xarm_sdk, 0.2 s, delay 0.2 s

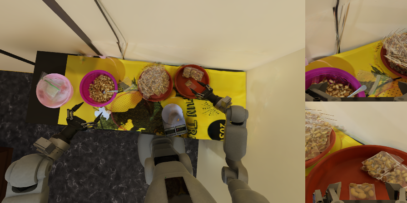R 498 -253 64, 72 49 -50, 56 -83 0, 65. L 418 338 269, 68 -43 -59, -58 -81 -7, 102. Camera 372 47 834, 6 -1 -100, -12 -99 0
right.set_servo_cartesian([497.7, -252.5, 63.6, -179.9, -60.0, 34.1])
right.set_gripper_position(547)
left.set_servo_cartesian([417.9, 338.4, 269.4, -173.3, -53.3, -40.8])
left.set_gripper_position(850)

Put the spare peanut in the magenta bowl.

right.set_servo_cartesian([497.8, -252.5, 63.6, -179.9, -60.0, 34.2])
right.set_gripper_position(548)
left.set_servo_cartesian([451.8, 194.2, 232.6, -174.4, -51.7, -50.0])
